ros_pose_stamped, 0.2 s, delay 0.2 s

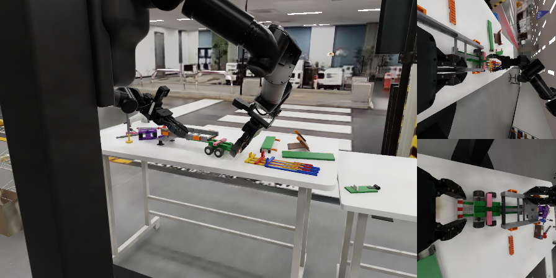R 421 -274 19, 6 53 -85, 99 -13 -1, 60. L 404 -38 81, -12 -88 -47, -99 13 0, 12. Camera -728 -628 412, 89 37 -27, 39 -92 0
right_pose: {position: {x: 0.4206, y: -0.2738, z: 0.0188}, orientation: {x: -0.724, y: -0.632, z: -0.204, w: 0.186}}
right_gripper: {position: 0.0601}
left_pose: {position: {x: 0.4040, y: -0.0377, z: 0.0808}, orientation: {x: 0.564, y: -0.644, z: 0.339, w: 0.390}}
left_gripper: {position: 0.0123}

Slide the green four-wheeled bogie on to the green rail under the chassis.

right_pose: {position: {x: 0.4246, y: -0.2587, z: 0.0216}, orientation: {x: -0.721, y: -0.633, z: -0.211, w: 0.188}}
right_gripper: {position: 0.0194}
left_pose: {position: {x: 0.4038, y: -0.0392, z: 0.0806}, orientation: {x: 0.563, y: -0.645, z: 0.339, w: 0.389}}
left_gripper: {position: 0.0000}
